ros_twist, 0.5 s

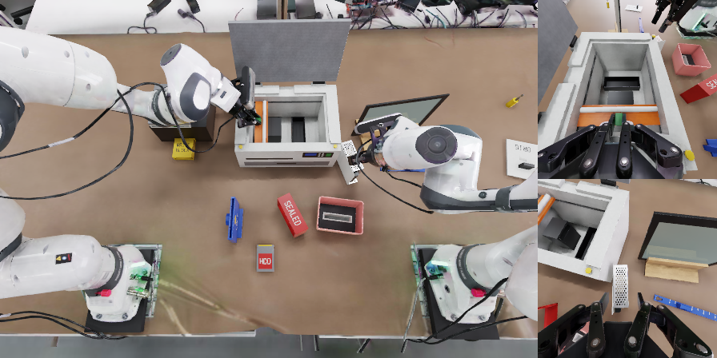R 326 -242 144, 34 8 -94, 26 -96 1, 57. L 470 93 132, 0 -53 -85, -100 1 0, 14. Camera -14 35 938, 32 2 -95, 0 -100 -2

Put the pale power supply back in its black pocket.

right_twist: {linear: {x: 0.000, y: 0.001, z: 0.000}, angular: {x: 0.00, y: 0.00, z: 0.00}}
right_gripper: {position: 0.058}
left_twist: {linear: {x: 0.000, y: 0.000, z: 0.000}, angular: {x: 0.00, y: 0.00, z: 0.00}}
left_gripper: {position: 0.000}
